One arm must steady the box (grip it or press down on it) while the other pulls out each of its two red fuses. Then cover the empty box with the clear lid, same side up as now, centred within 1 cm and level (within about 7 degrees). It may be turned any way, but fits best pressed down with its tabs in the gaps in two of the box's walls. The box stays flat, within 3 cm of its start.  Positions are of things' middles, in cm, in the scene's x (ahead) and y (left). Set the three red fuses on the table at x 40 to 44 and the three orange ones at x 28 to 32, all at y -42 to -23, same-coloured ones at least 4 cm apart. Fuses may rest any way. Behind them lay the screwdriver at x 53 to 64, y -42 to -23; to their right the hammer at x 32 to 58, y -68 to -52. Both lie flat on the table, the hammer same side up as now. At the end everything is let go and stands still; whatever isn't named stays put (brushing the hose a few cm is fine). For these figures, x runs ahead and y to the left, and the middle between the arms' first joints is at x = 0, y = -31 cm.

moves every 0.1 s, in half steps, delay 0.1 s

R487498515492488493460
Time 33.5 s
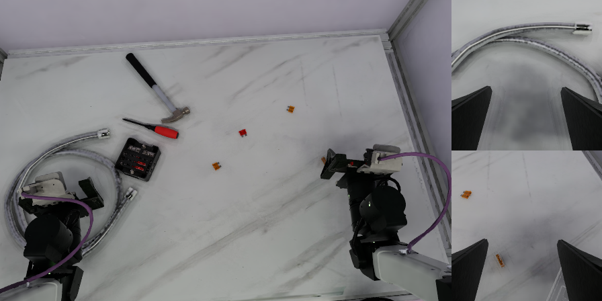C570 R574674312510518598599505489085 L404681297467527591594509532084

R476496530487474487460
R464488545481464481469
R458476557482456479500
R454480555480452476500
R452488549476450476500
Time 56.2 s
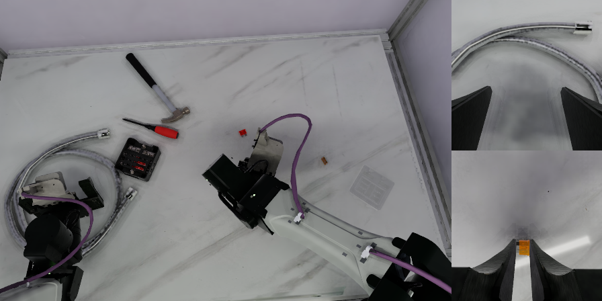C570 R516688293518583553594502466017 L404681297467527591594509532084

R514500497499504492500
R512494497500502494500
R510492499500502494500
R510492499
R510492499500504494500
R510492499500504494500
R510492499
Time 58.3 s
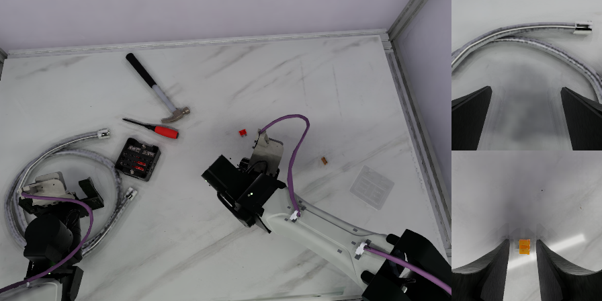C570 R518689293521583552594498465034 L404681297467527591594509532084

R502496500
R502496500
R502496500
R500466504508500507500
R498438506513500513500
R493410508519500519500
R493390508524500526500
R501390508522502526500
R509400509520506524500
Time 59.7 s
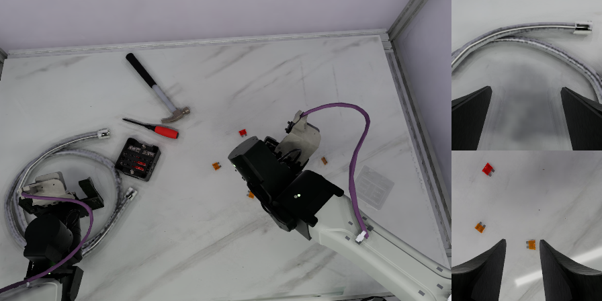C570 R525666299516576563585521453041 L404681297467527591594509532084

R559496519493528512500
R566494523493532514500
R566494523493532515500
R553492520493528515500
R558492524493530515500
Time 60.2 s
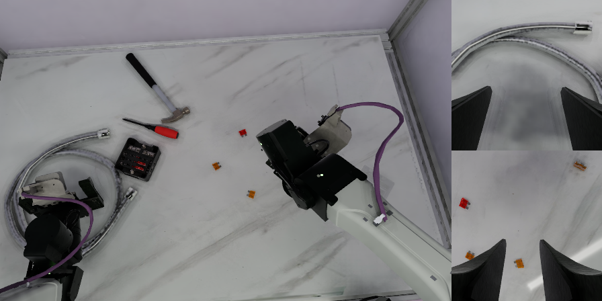C570 R540667304527579555573521435041 L404681297467527591594509532084

R560496527493532517500
R550500522493528515500
R558506524491530515500
R560510525489532515500
R548508522491528515500
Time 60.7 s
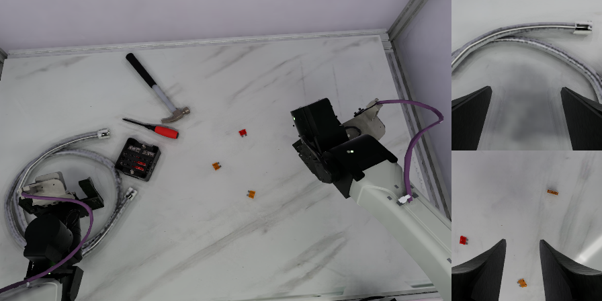C570 R552667309533582547557523421041 L404681297467527591594509532084

R554512522489530515500
R557516520487532515500
R549516520487526513500
R535532511483520511500
R518544499481512509500
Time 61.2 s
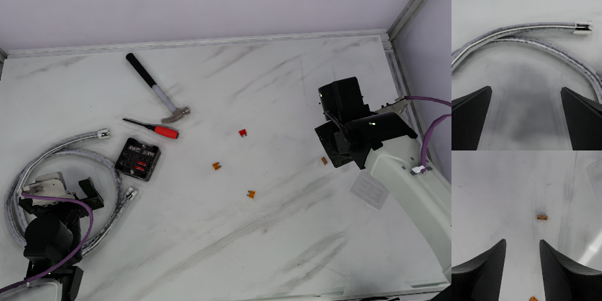C570 R565669314539585535539520410041 L404681297467527591594509532084

R506548496481508509500
R500534496487506507500
R496526498489504507500
R496520498491502507500
R496522500491502507500
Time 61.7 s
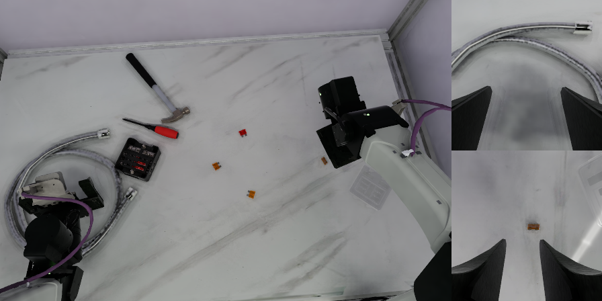C570 R565676313540587527536512408041 L404681297467527591594509532084

R498526498489502507500
R498524498491502507500
R498522498491502507500
R496520498491502507500
R496518498493502508500
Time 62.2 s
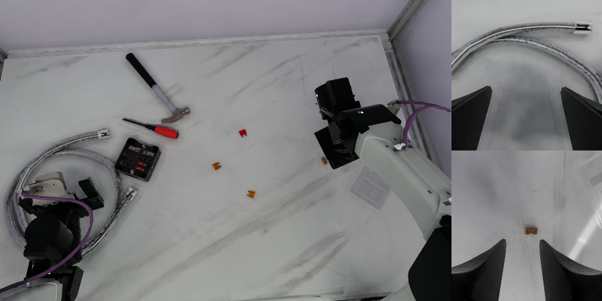C570 R566680313541588523536508407041 L404681297467527591594509532084

R496512498495502508500
R496506500497502508500
R496504498497502508500
R496504498497502508500
R496504498497502508500
R496504498497502508500
R496504498497502508500
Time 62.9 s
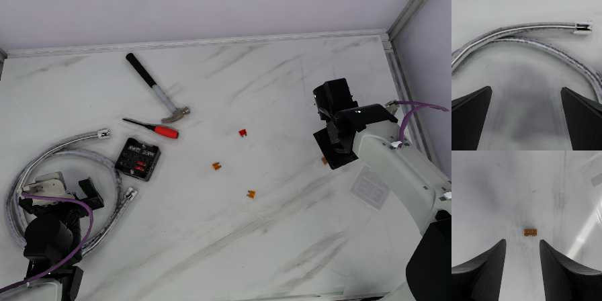C570 R566681313541589522536507407041 L404681297467527591594509532084

R498504498498502506500
hold
hold
hold
hold
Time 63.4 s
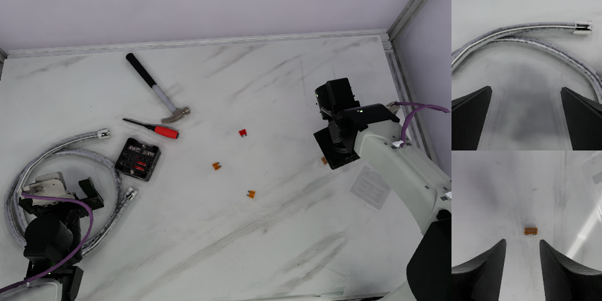C570 R565681313539590521535507407041 L404681297467527591594509532084

hold
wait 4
R502514498496494500500
R502526494492490499500
R503528492492488499500
R503532490490488497500
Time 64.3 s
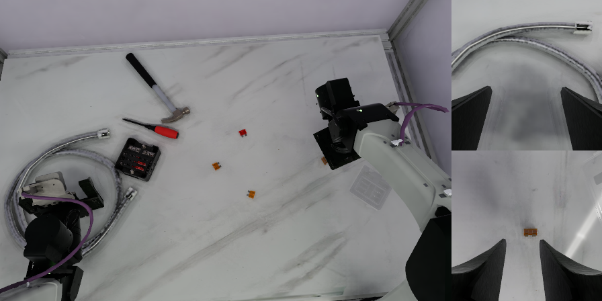C570 R566683312538590520536505407041 L404681297467527591594509532084

R501530490492490497500
R503534488490490497500
R503530488492492497500
R503530486492492497500
R503528486492494497500
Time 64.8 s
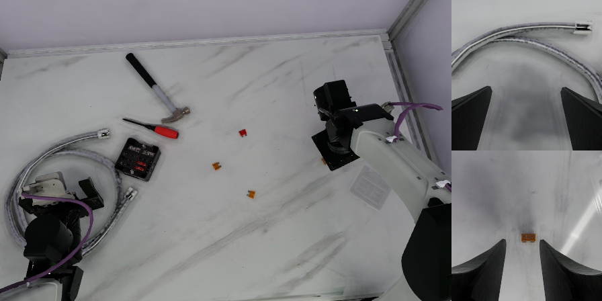C570 R566686312538591518539502408041 L404681297467527591594509532084

R503530486490494497500
R501530486490496497500
R501524488492496499500
R501514490496496500500
R501508490
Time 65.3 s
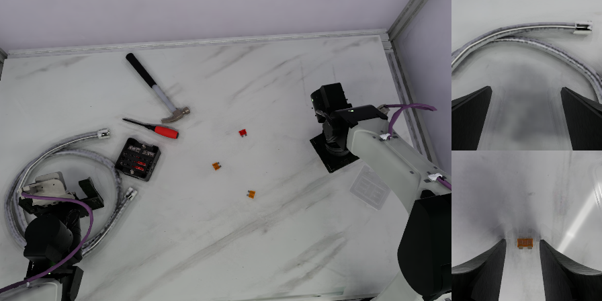C570 R566689311538591515539499408041 L404681297467527591594509532084

R503508492
R503508492
R503508492
R501508490
R501508490
R501506492
R500504494
R500502494
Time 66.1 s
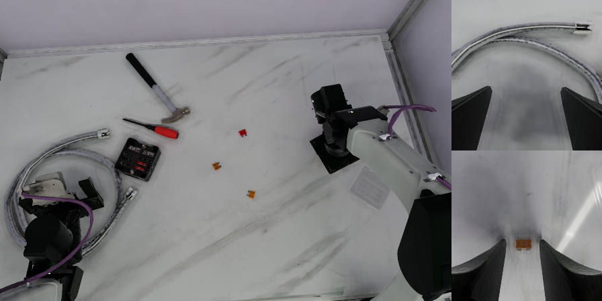C570 R566690311538591515539498408041 L404681297467527591594509532084

R500504494
R500502494
R500504494
R500504494
R500502494
R500504494
R500504494
R500504494
R500504496500498500494
R500504500500500500494
R500502500500500500488
R500502498500500500488
R500502498500500500488
R500502498500500500488
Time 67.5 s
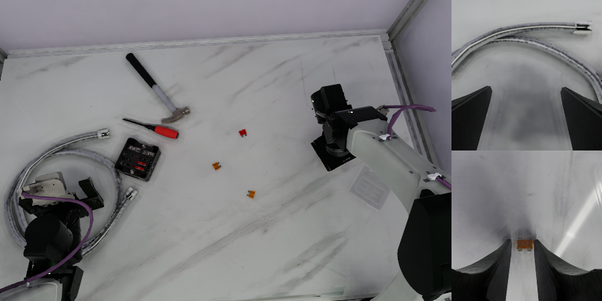C570 R566690311538591515539499408025 L404681297467527591594509532084

R500502498500500500488
R500502498500500500489
R500502498500500500490
R500502498500500500494
R500464504510500503494
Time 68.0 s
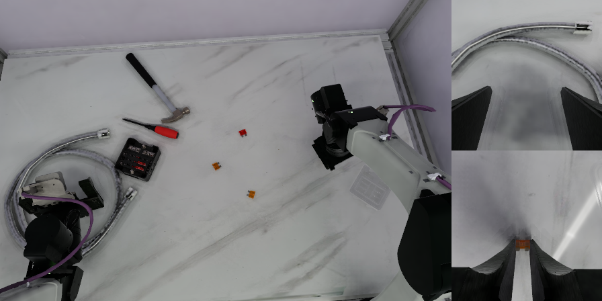C570 R566690311538591515539499408017 L404681297467527591594509532084

R497428508522500504494
R497392514534500507504
R494360522541500509500
R465368511539496509500
R434392497531492508500
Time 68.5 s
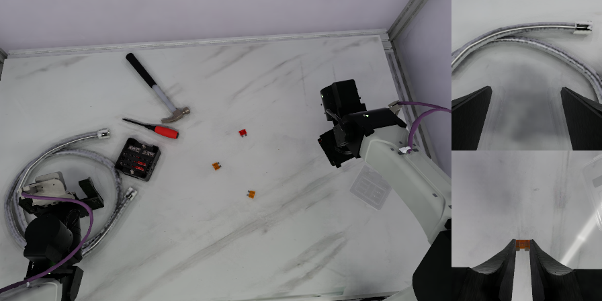C570 R565675313535589530539515409018 L404681297467527591594509532084

R413434481518490505500
R400464470506488504500
R408478467502490502500
R440478477
R439476481504498500500
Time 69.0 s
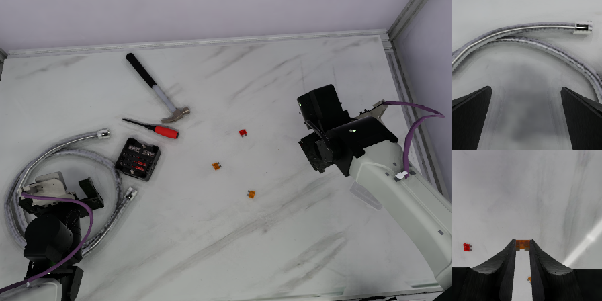C570 R548670308528589537548520414018 L404681297467527591594509532084

R433476481504498500500
R419478478502494500500
R437484483
R441490481500498496500
R439492479500498496500
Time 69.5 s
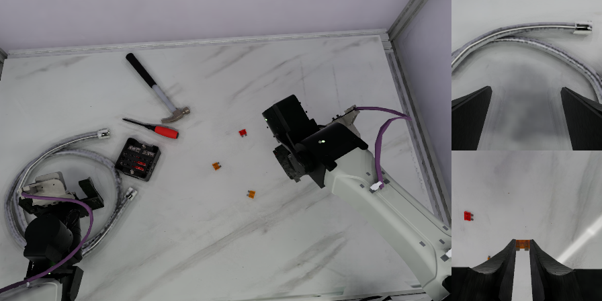C570 R535669303524589538552521417018 L404681297467527591594509532084

R424490474500494498500
R435488479
R439488479500496496500
R437488479500498496500
R422490474500494498500
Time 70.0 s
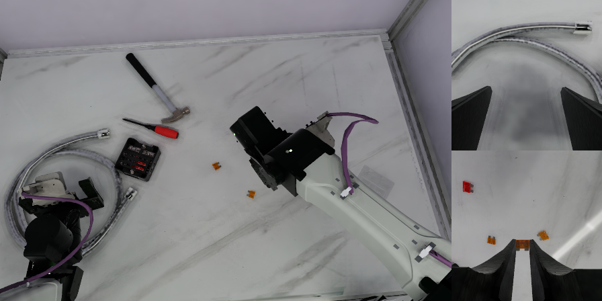C570 R522669299521590537556520420018 L404681297467527591594509532084

R438492477500494496500
R440494477500496496500
R440494477500496496500
R424494472498494496500
R438496473498494496500
